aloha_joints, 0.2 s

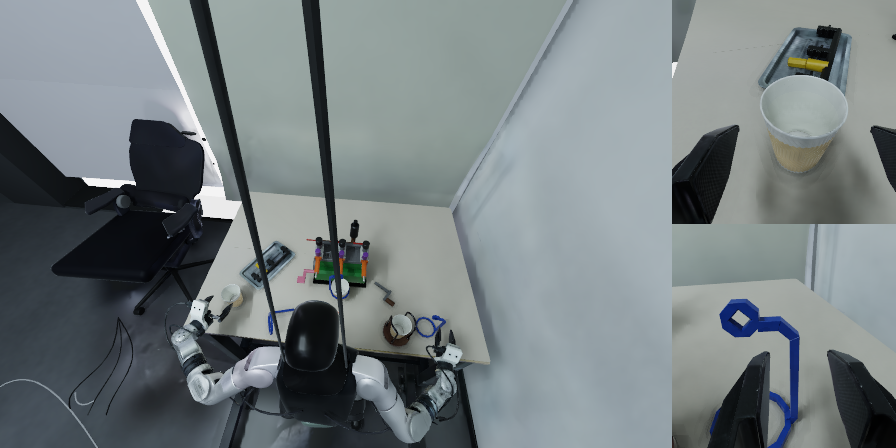R joints 23 -35 -32 20 56 -23 38, 187 -425 97, 98 -19 0, -19 -98 -1, 32. L joints 19 56 42 25 -44 2 -62, 211 394 104, 91 -25 -34, -26 -97 2, 81. Camera -124 -46 1026, 63 4 -77, 9 -100 2
[0.331, 0.972, 0.728, 0.437, -0.772, 0.040, -1.083, 0.98, 0.395, -0.616, -0.550, 0.354, 0.975, -0.409, 0.660, 0.39]

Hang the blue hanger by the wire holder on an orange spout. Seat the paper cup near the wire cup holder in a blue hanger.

[0.226, 0.962, 0.631, 0.467, -0.722, 0.030, -1.022, 1.00, 0.329, -0.627, -0.527, 0.406, 0.934, -0.417, 0.630, 0.38]
